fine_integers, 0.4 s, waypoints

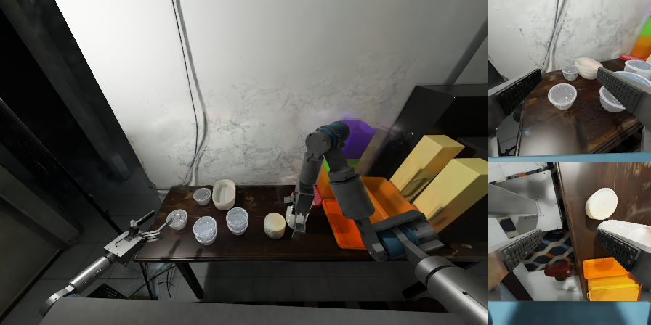R 404 -162 248, 0 0 -100, 99 -17 0, 92. L 478 387 191, 92 -32 -24, -33 -94 -1, 93. Base. Camera 49 -2 813, 80 5 -60, 4 -100 -2
40448,-16162,24770,-24001,-20236,17,9172,47830,38747,19057,22932,-3990,17969,9285,0,0,0

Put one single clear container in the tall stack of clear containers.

40432,-16145,24762,-24004,-20227,18,9172,47838,38752,19061,22938,-3985,17989,9285,1893,309,0
